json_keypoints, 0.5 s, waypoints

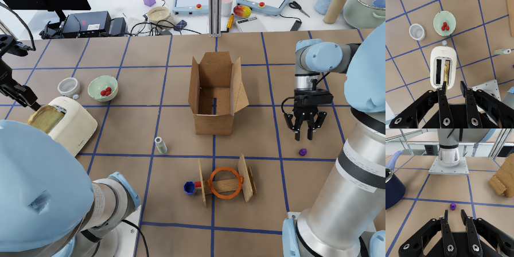R 377 -322 54, -70 -6 -71, -9 100 0, 39. L 351 547 289, -3 2 -100, -32 -95 0, 41. Camera 1 -2 775, 49 10 -87, 6 -100 -8
{"right": {"points": [461.0, -314.8, 138.5, 379.3, -351.7, 53.4, 374.0, -292.7, 53.6]}, "left": {"points": [354.9, 545.3, 409.0, 341.3, 518.2, 288.9, 360.7, 576.2, 289.2]}}

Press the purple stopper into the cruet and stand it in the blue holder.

{"right": {"points": [461.1, -314.7, 138.5, 379.4, -351.6, 53.5, 374.0, -292.8, 53.6]}, "left": {"points": [357.9, 565.9, 406.5, 345.5, 538.9, 286.4, 370.5, 594.4, 286.7]}}
